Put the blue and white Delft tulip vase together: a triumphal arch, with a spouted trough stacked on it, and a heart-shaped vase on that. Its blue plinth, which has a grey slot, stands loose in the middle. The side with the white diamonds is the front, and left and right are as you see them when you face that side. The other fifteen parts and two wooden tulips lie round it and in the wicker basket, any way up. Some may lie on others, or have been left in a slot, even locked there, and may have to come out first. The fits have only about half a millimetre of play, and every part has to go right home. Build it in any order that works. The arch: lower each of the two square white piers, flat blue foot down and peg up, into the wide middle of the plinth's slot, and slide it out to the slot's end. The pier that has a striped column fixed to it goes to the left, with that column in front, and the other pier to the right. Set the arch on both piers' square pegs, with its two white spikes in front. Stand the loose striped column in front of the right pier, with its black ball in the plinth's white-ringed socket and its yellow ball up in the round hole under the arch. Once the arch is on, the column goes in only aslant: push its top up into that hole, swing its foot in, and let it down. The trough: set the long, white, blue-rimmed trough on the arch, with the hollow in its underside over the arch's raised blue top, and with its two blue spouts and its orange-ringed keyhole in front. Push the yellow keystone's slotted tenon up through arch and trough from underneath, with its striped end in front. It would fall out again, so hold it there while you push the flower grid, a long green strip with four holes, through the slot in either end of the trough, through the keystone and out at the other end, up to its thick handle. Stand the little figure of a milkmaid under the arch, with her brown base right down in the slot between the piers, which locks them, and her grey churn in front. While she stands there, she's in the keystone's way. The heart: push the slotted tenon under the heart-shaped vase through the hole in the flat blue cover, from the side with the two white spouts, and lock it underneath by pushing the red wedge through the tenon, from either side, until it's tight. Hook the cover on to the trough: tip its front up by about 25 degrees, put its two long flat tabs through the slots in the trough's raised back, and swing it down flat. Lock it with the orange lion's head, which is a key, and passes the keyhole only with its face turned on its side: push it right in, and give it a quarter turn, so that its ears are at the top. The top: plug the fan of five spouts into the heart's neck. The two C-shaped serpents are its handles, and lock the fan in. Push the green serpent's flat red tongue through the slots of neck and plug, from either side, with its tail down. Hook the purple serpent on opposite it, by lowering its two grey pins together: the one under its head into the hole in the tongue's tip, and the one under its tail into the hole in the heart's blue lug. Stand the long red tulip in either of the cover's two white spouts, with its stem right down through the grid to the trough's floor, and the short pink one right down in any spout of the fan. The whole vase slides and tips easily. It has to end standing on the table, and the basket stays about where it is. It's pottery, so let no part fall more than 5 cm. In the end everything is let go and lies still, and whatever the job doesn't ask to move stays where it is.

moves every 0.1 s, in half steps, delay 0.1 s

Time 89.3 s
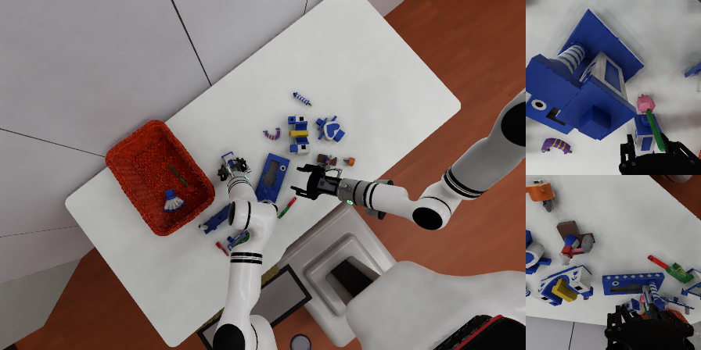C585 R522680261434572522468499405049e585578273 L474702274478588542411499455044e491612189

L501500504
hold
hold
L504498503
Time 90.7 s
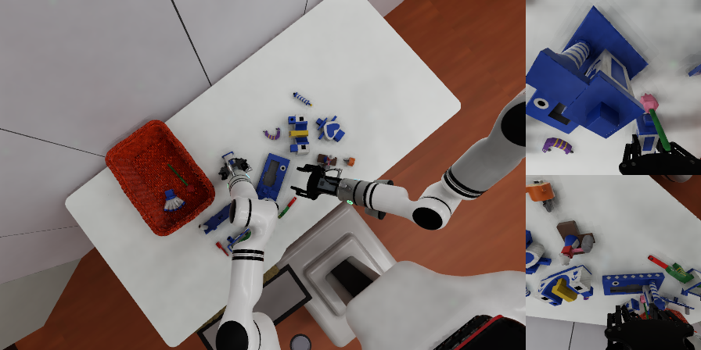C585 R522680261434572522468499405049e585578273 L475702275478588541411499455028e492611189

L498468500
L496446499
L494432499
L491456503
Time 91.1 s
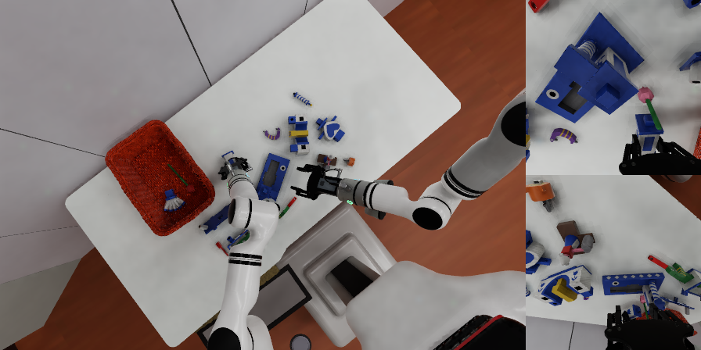C585 R522680261434572522468499405049e585578273 L475694274479589541411500454028e489609189

L491484503
L496498497
hold
L496500499
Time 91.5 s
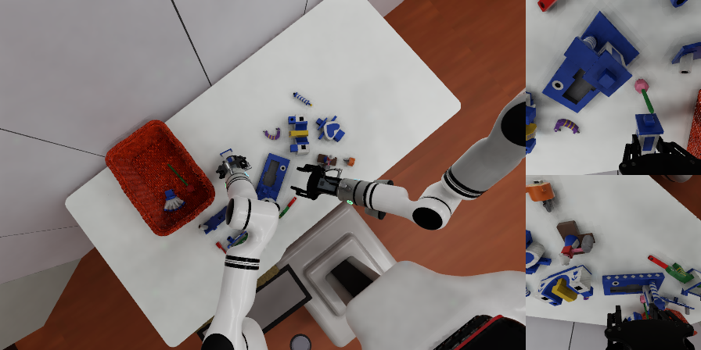C585 R522680261434572522468499405049e585578273 L475691275478588542411500455028e487607188

L496500499
L496500499
hold
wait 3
R500500500500500500490 L511472504504490491490
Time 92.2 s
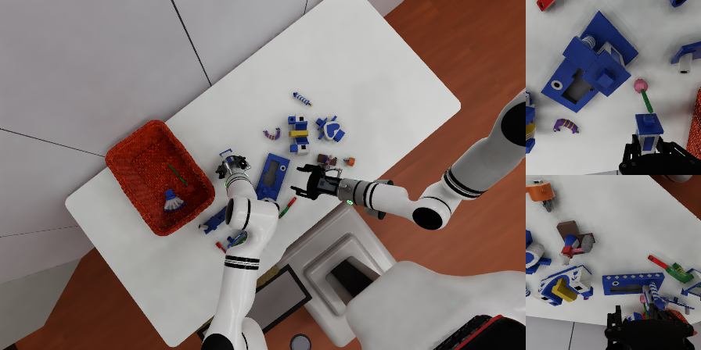C585 R522680261434572522468499405049e585578273 L474691275478588541411499454028e487606188

R500500500500500500490 L525446507508478479490
R500500500500500500493 L517458507506486487490
L513460504504486487490
L523446506506478479490
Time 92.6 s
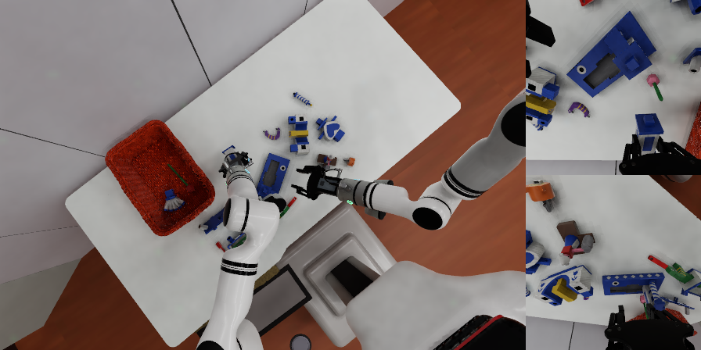C585 R522680261434572522468499405039e585578273 L479683276483589543418511445028e485604188

L515458509506486487490
L515460505504486487490
L524446504506478479490
L517458507504488487490
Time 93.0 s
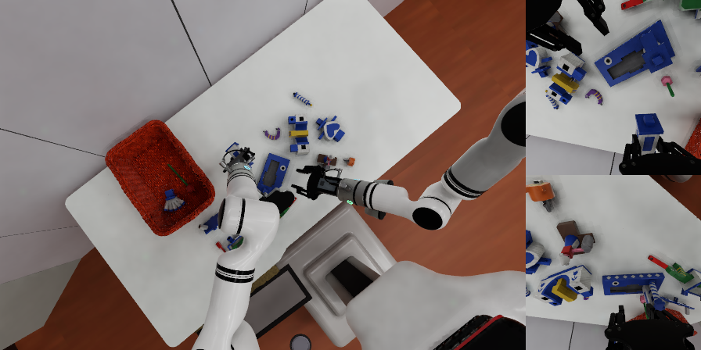C585 R522680261434572522468499405039e585576273 L483674277489589544429524434028e484601188

R499452506493504503500 L515458505502486486490
R496406511487508504500 L523444506504476478490
R490380523488508508500 L530430514507476475490
R492380521486508508500 L529434509505476474490
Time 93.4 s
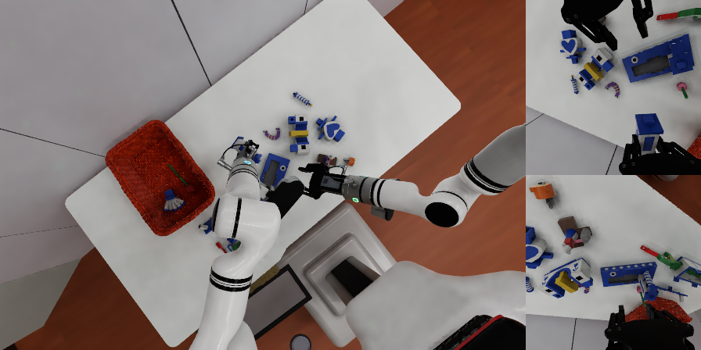C585 R522668262433572519465492406039e590565274 L488663279496589546444536426028e483597189

R494382521487510506500 L529432509502476476490
R490380521487510506500 L531432508502476476490
R490382521482510507500e583402468 L531432510503476474490
R488384524478512508500e584416460 L529434509501476474490
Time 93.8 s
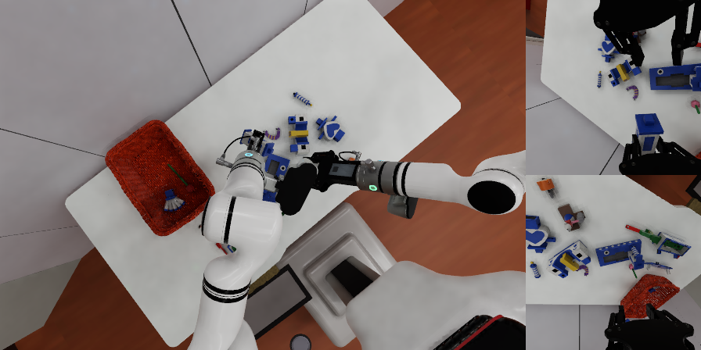C585 R521645264432572515460481410039e602543270 L495649281504588548467547418028e483592191

R488406530472516509500 L529432509501476474490
R486422530470518509500 L529432509501476474490e511478516
R488448530468518506500 L515460505501486486490e510492512
R483458525468516508500 L504492501
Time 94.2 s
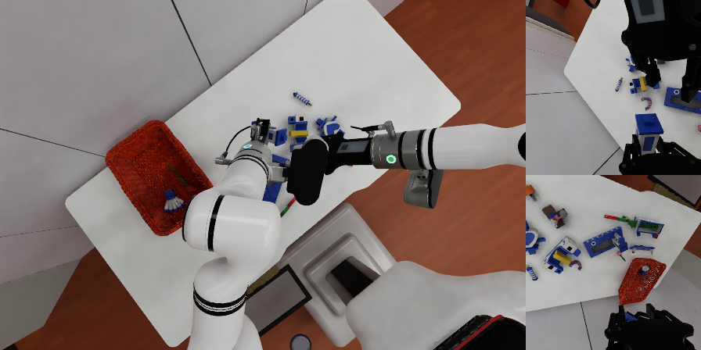C585 R519629270430571507451460422039e614531264 L501636283512586550491552415028e485587193

R489480526466516506500 L500504498
R489492526467516504500
R497502518480510500500
R496502511482506501500
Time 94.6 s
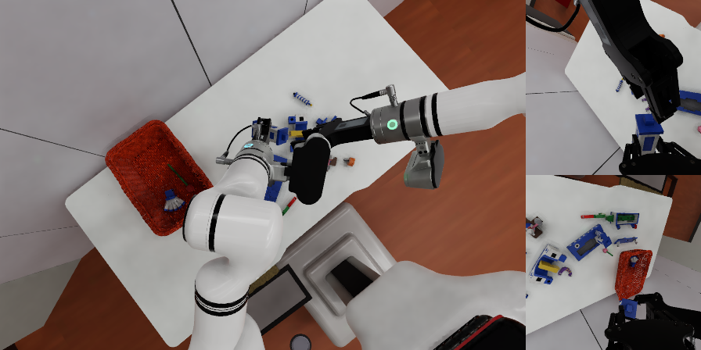C585 R517624276428569500445443439039e615531265 L501636282512586550492551415028e485587194

R494502511477508502500
R495502517480510500500
R497504506488506500500
R497502506490504500500
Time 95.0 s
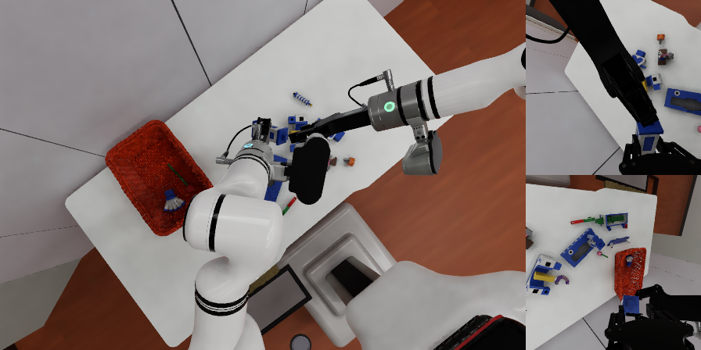C585 R516624279427568495443435451039e614533266 L501636282512586550492551415028e485587194

R497502508486506499500
R496502513484508499500
R494502509482508501500
R497502506490504500500
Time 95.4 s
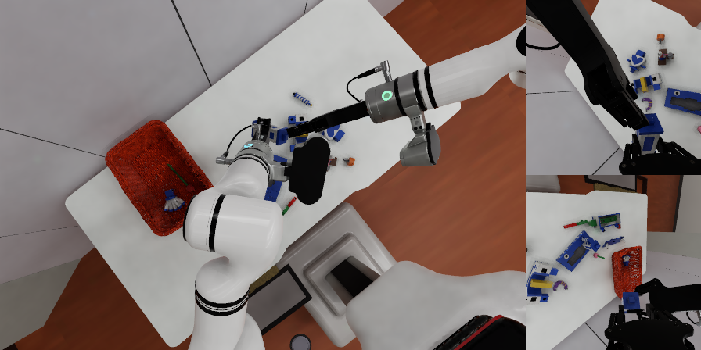C585 R515624281426567491441429462039e612535267 L501636282512586550492551415028e485587194

hold
hold
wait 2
R488510498
R478518496
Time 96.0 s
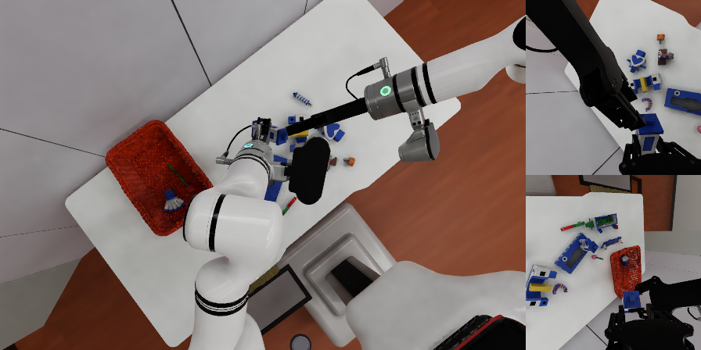C585 R515625281426567490440429463039e611536268 L501636282512586550492551415028e485587194

R480518496498498500500
R484516497
R486514498
R489512496
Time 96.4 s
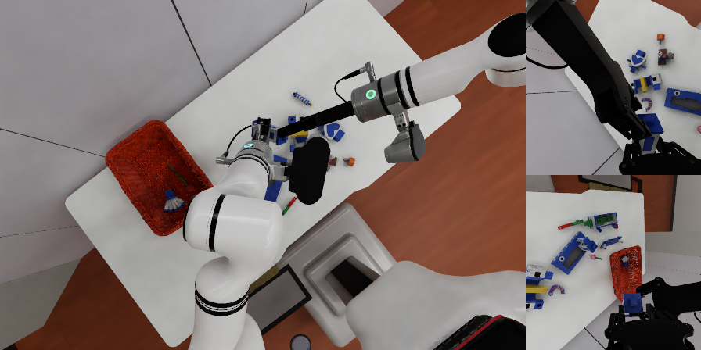C585 R511628281427567489440429463039e607538269 L501636282512586550492551415028e485587194

R490510500
R490510498
R490510498
R490510498
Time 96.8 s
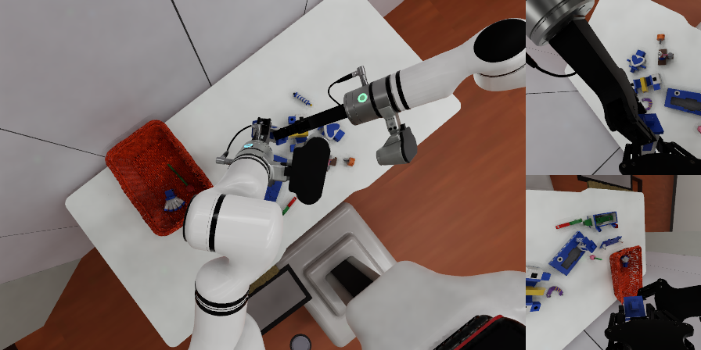C585 R509630280427567489440429463039e605540270 L501636282512586550492551415028e485587194

R494506501
hold
hold
hold
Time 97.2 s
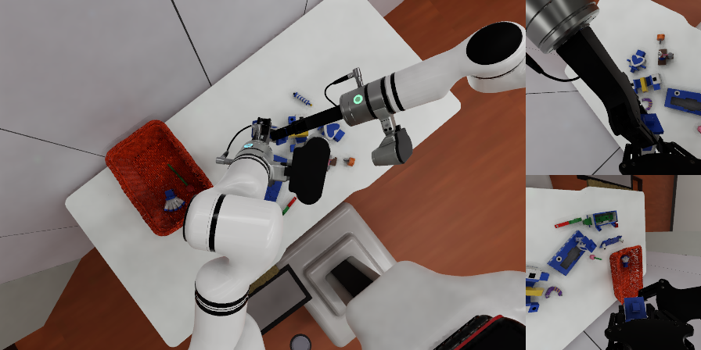C585 R508631280427567489440429463039e604541270 L501636282512586550492551415028e485587194

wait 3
R500500500500500500462
R500500500500500500462
R500500500500500500470
R500500500500500500469
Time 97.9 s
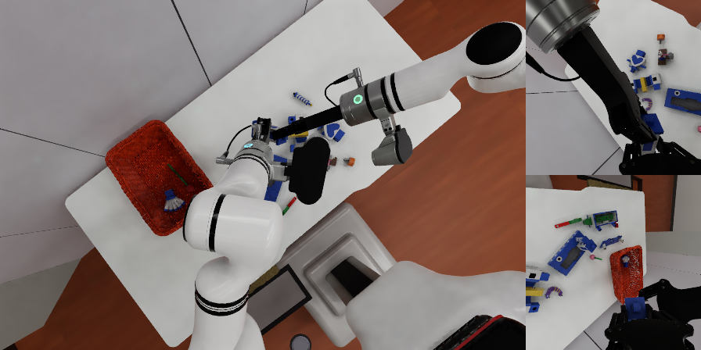C585 R508631280427567489440429463032e604541270 L501636282512586550492551415028e485587194

R500500500500500500469
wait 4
L500500500500500500514
L500500500500500500512
L500500500500500500510
hold
hold
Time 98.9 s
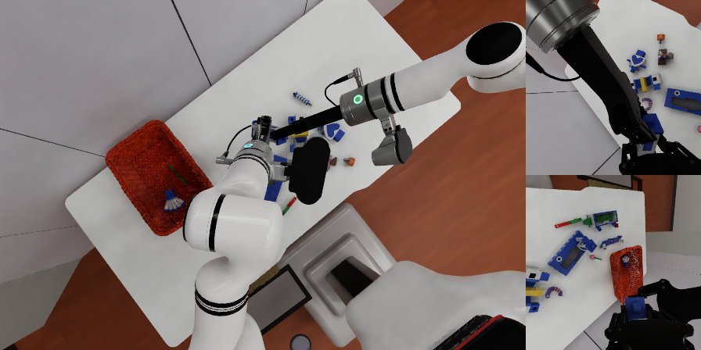C585 R508631280427567489440429463032e604541270 L501636282512586550492551415038e485587194

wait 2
L497486491
L495470483
L492440476
L491418472
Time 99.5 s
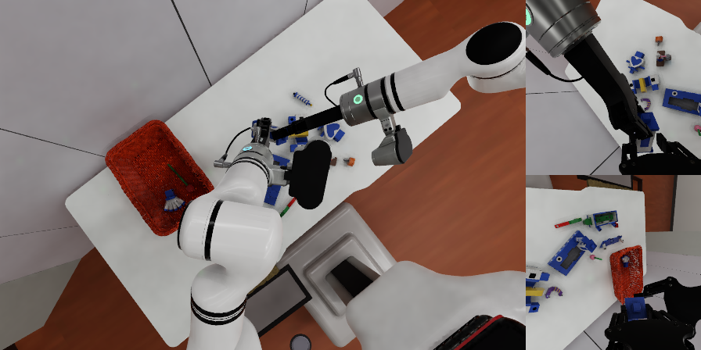C585 R508631280427567489440429463032e604541270 L501632280513586550492551414038e484586193

L493444484
L494480497
hold
hold
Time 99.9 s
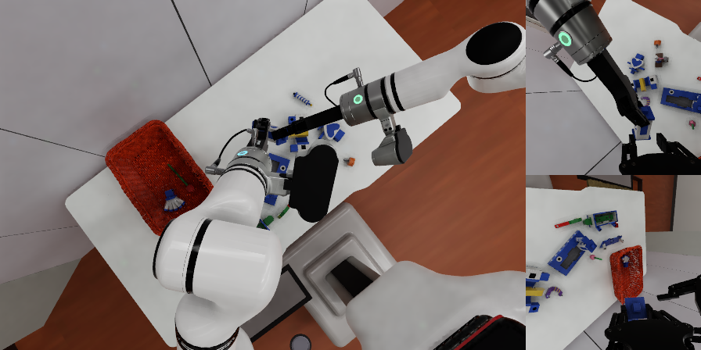C585 R508631280427567489440429463032e604541270 L500623277512586550492551415038e483581192

hold
L496500497498490489500
L495500495496478477500
L493500493497474473500
L493504493497474473500
L493504493497476473500
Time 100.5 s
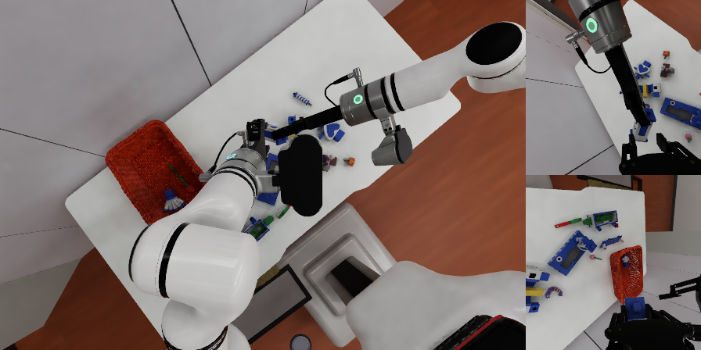C585 R508631280427567489440429463032e604541270 L500622277518584551513549414038e482582191

L493502493497476473500
R499510496490512498490 L493502493497474473500
R497522491481524494490 L493502495495474473500
R499530486477528492490 L493502495495476473500
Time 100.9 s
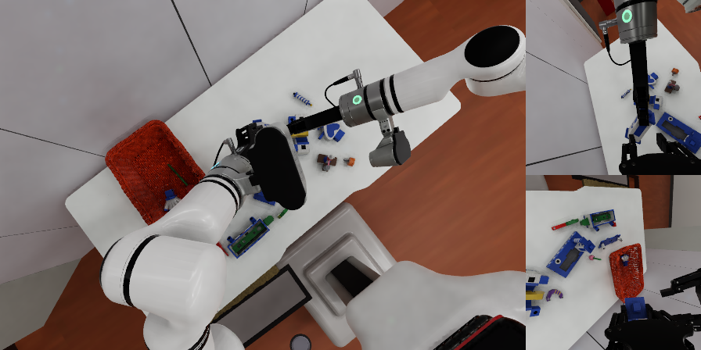C585 R507632280427567490437428471032e604541270 L499623275525581552538542417038e480585189

R498528487477528490490 L493502493495476473500
R498528487477528490490 L493504493493476472500
R496526487479526492490 L493502493493478472500
R499528486479528492490 L495502493493478472500
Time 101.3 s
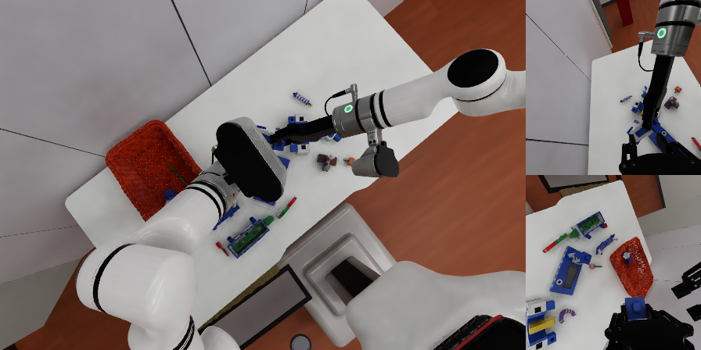C585 R507638278429571494429429498032e600541269 L498622274532578554559528424038e479587187

R500528490479528492490 L495504493491476472500
R498528487479528494490 L498508489491478472500
R498528487481530493490 L501510484491478472500
R501530486479530492490 L504516478489478472500
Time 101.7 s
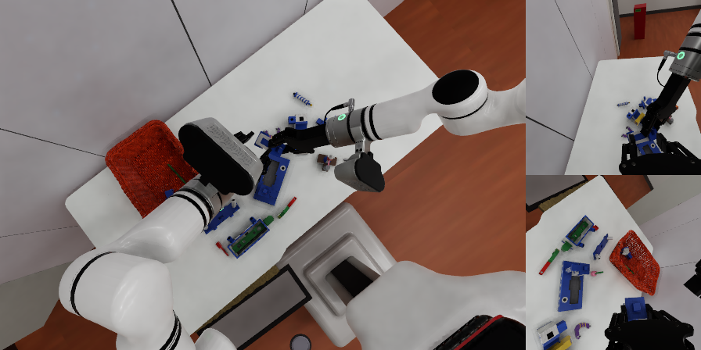C585 R507644276432573498428435525032e597542268 L498622273538574555575510435038e478590185

R496528487479528494490 L508518477489480472500e501540486
R498528487479530494490 L511522472489480472500e501546482
R500530490481530494490 L514530468487480471500
R500530488481530494490 L517532462487482471500
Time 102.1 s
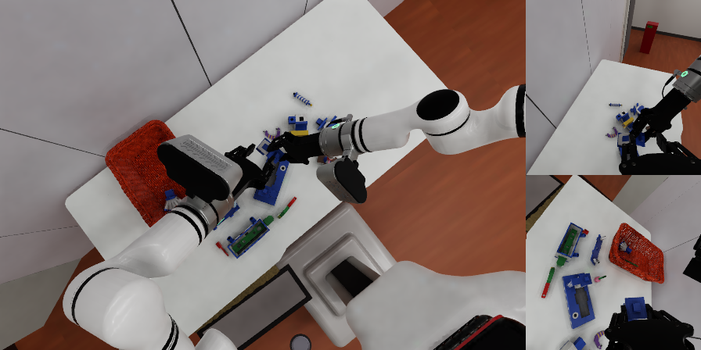C585 R506649273435576501434443550032e594545269 L499625268545570556585488448038e477597181

R504532491479532492490 L519532461487482471500
R502530488481532494490 L519538461487480471500
R498528489483532495490e509546528 L519542461487480469500
R507536495481532494490 L520552459487482471500
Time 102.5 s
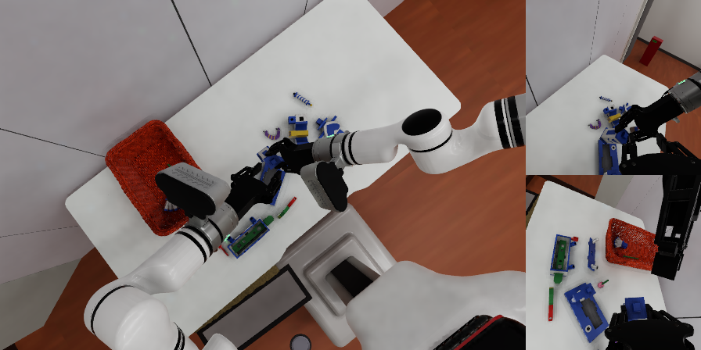C585 R505655270438579504447454572032e593551272 L503632260551565557586465463038e478607174

R505534495483532495490 L519560461487484471500
R503520494491518496490 L512540476491490482500
R503516494492514499490 L509542481493490484500
R499516496490520498490 L510556479491490482500
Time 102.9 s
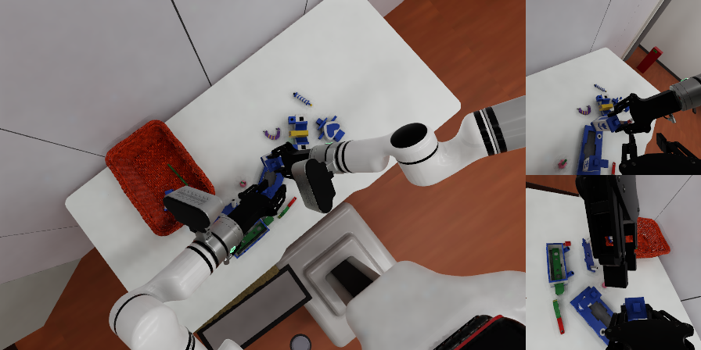C585 R506660269441581507461464585032e593558274 L506641254556561557582449475038e481617167

R501520492489520496490 L513572474487488479500
R499512494492510499490 L507542485494492489500
R501512496494512499490 L507544485494494489500
R501516496492520499490 L509556481491492484500e531532487
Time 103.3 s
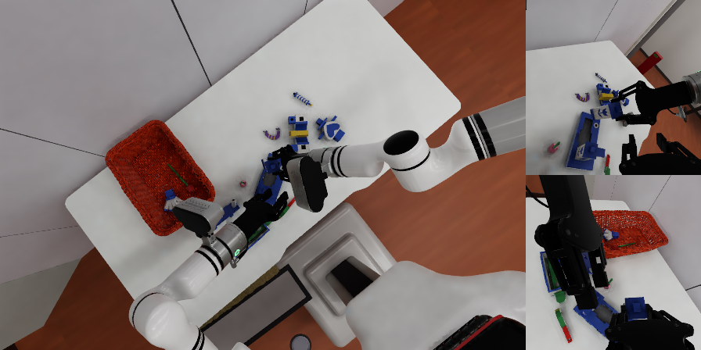C585 R505663268443582508471471591032e592561275 L508652250558558557577439483038e486624162

R499518492490520498490 L513572474487490481500e537538484
R501514494494510499490 L511546484492494488500
R499512496494512499490 L509546483492492486500
R499516496490520498490 L511558482491490484500
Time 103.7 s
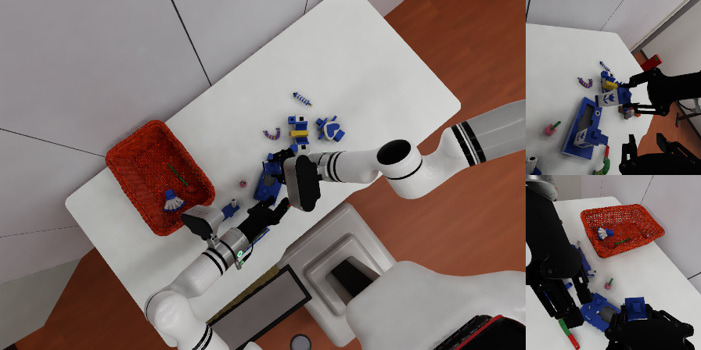C585 R505666267445583510483477596032e590565275 L510662246561556556572431491038e491629160

R499518492490520500490 L512570476489488482500
R501512496494512499490 L509544485494492489500
R501514494494512499490 L509546483492492486500
R499514496492520501490 L510558479491492484500
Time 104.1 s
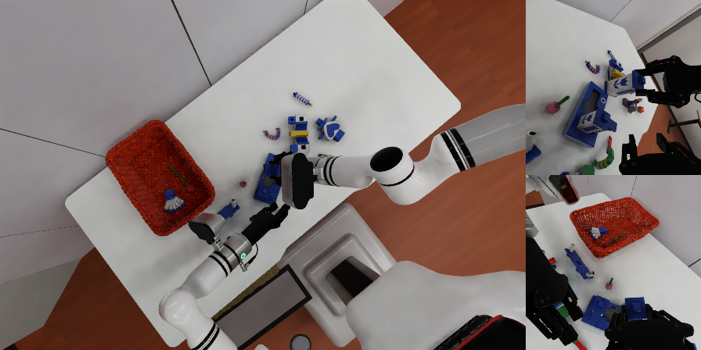C585 R505669266447584512495483598032e589568275 L512673242563553557565424499038e495633157

R499518492490520498490 L512568476487490481500
R499512496494512499490 L509544485492492488500
R499516494492518499490e494528499 L505518493497496495500
R499524492488530500490 L500504498
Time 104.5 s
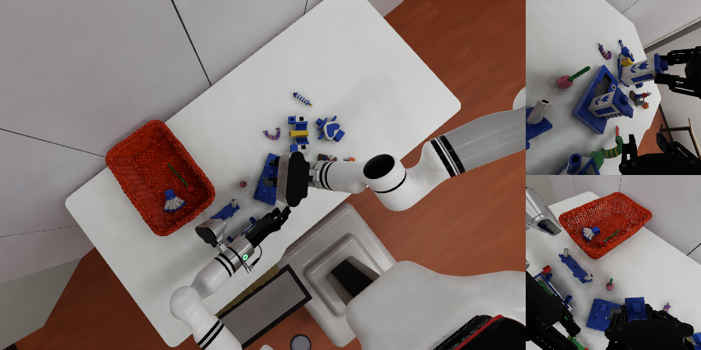C585 R505671265449585513508489599032e587572274 L514683239565550557557418507038e497634156

R500536488484534499490
R500534488486528498490
R499522492492518499490
R501518494496506499490
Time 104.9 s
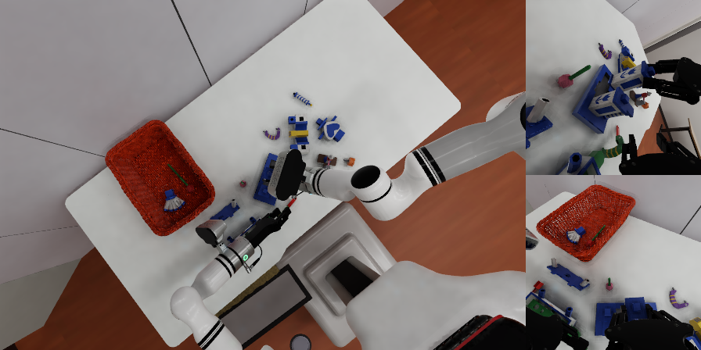C585 R505678263453587516531499595032e585580273 L514683239565550557557418507038e497635156

R500518500
R500518500 Le491494494
R500516498500502500490 Le489494494
R500514498 L494500499
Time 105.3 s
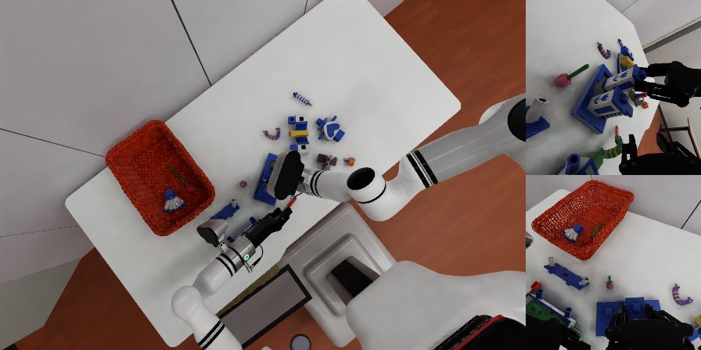C585 R504681263453587516532500595032e584582272 L514683239565550557557418506038e497634155

R502516500
R502516502
R500508500
hold
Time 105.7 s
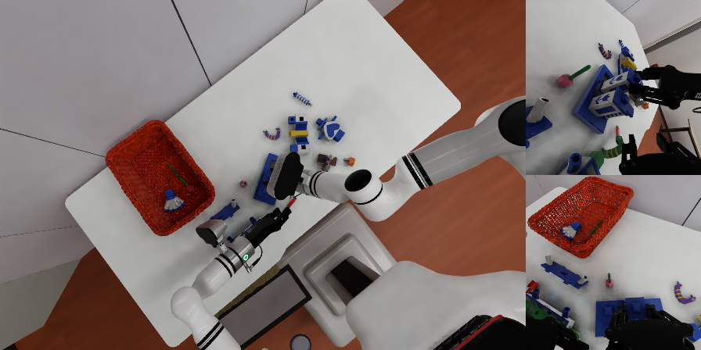C585 R505683263453587516532500595032e584584272 L514683239565550557557418507038e496634155

hold
hold
R500502500500502502490
R500502500501502506490
R502508498
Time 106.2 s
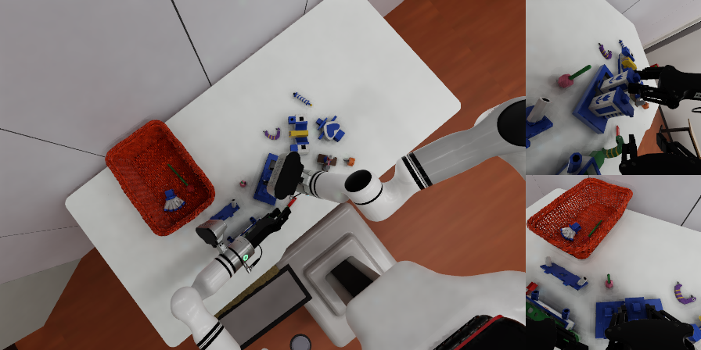C585 R504684263452586516533500594032e584585272 L514683239565550557557418507038e496634155

R504514499
R502514498
R500514500
R500516500
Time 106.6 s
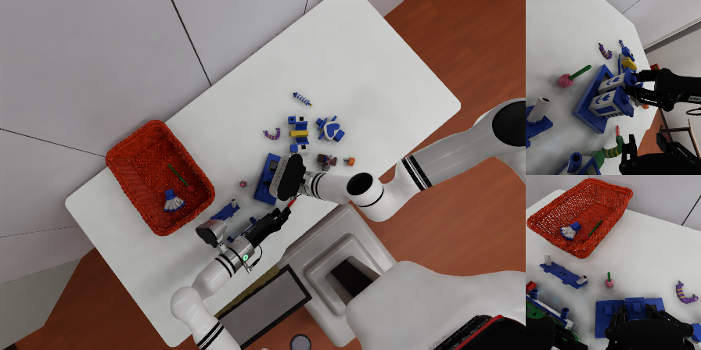C585 R504686263451585517533501594032e585588272 L514683239565550557557418507038e496634155

R502518498
R502510498
R502504498
hold
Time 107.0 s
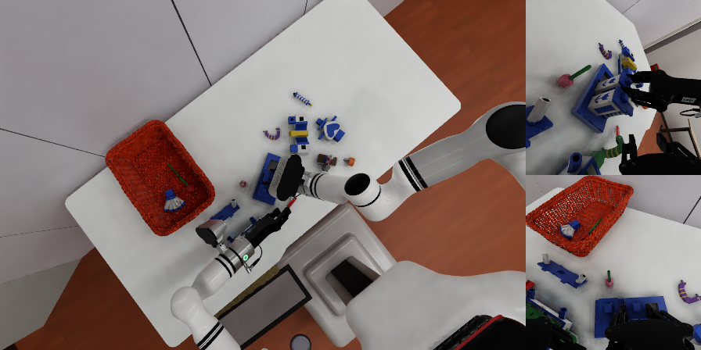C585 R504688263451585517533500594032e585589271 L514683239565550557557418507038e496634155

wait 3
R504502509
R505502515
R511502528
R513502539
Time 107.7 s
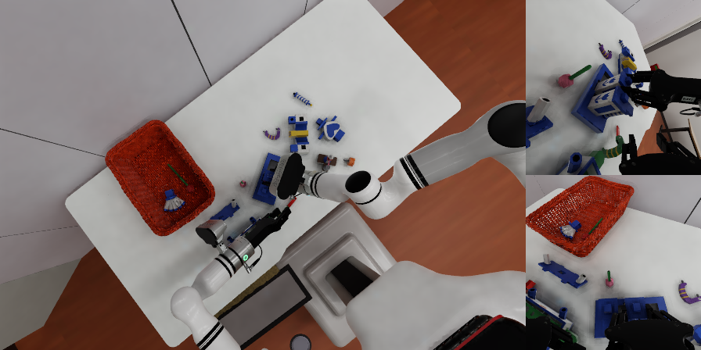C585 R504688263450585515532502595032e586589272 L514683239565550557557418507038e496634155

R513502539
R512502535
R511502530
R512502533
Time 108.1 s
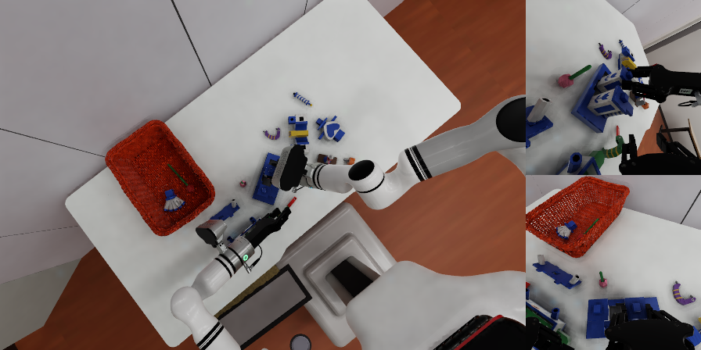C585 R506688267450585515532502595032e588588273 L514683239565550557557418507038e496634155

R512502533
R511502528
R510502526
R511502530
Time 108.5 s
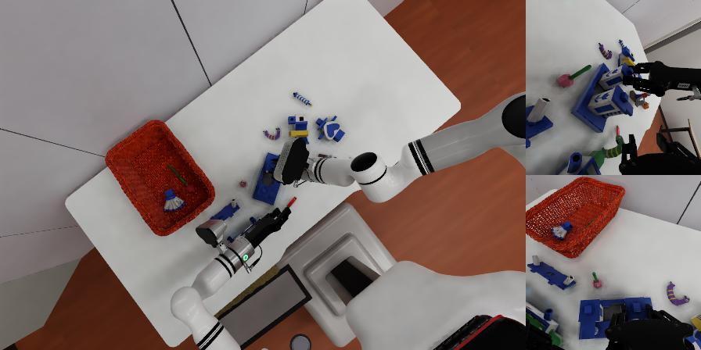C585 R507688270450585515532502595032e589587274 L514683239565550557557418507038e496634155

R511502528
R510502522
R508502514
R506502511
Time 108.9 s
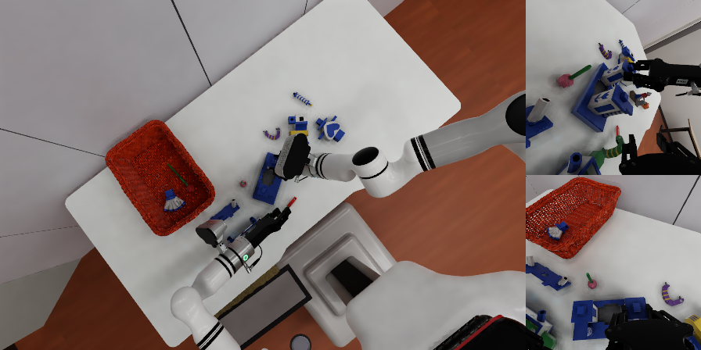C585 R507688273450585516532502595032e590587275 L514683239565550557557418507038e496634155

R506502511
R506502509
R506502509
R506502509
R506502509
R506502509
R504502509
R503502507
R503502505
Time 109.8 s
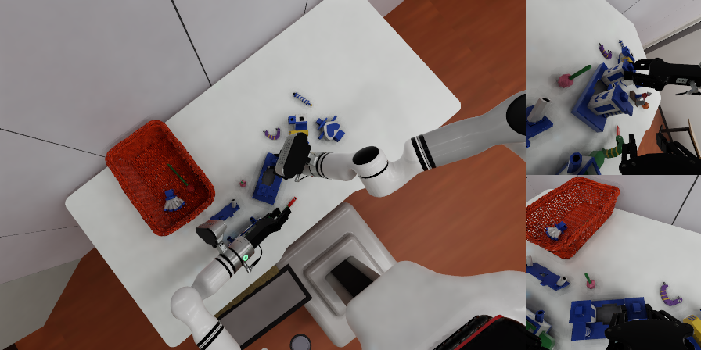C585 R508688274450585516533501595032e590587275 L514683239565550557557418507038e496634155

R503502505
R503502505
R503502505
R503502505
R503502505
R503502505
R503502505
R503502505
R503502505500500498519
R503502505500500498519
R502500502500500498515
R491494496
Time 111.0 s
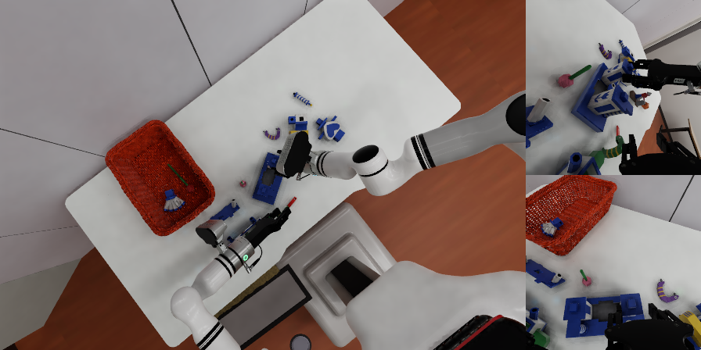C585 R509689275452586517533500594048e590586275 L514683239565550557557418507038e496634155

R491492496
R491494494
R491494494
R497482493
R504470491
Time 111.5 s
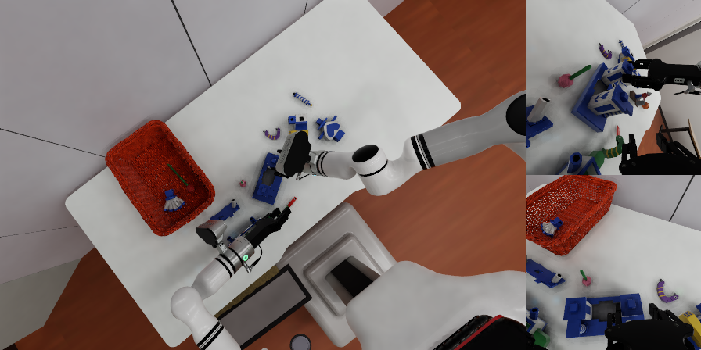C585 R510689275453587517533500594049e590585275 L514683239565550557557418507038e496634155

R514450490
R520438489
R509458496
R496482499e509498504
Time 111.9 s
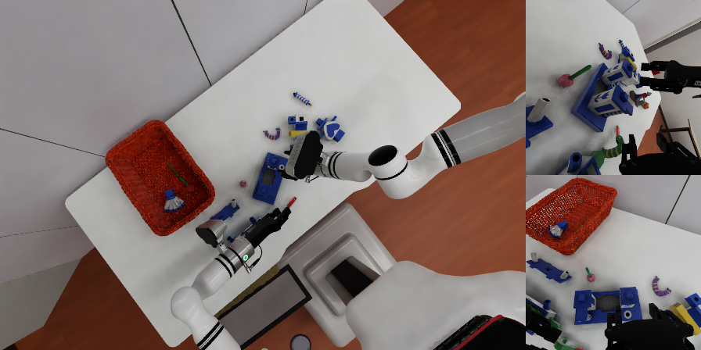C585 R514680273452586517533500594049e594580278 L514683239565550557557418507038e496634155

R492494497
R493496495
R493496493
R493496493
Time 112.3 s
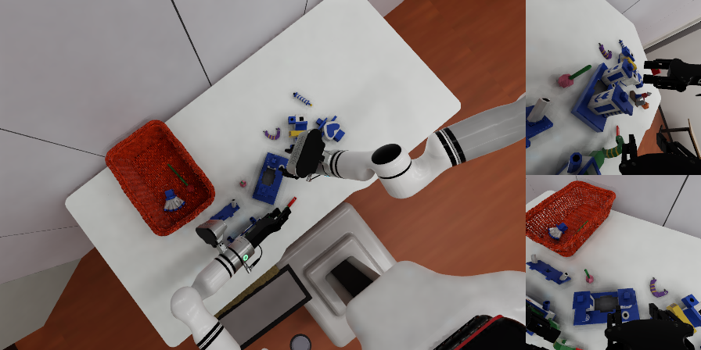C585 R514680274452586517533500594049e595580278 L514683239565550557557418507038e496634155

R491496492
R491496492
R491496492
R491496492
R491496492
R493496495
R496496497
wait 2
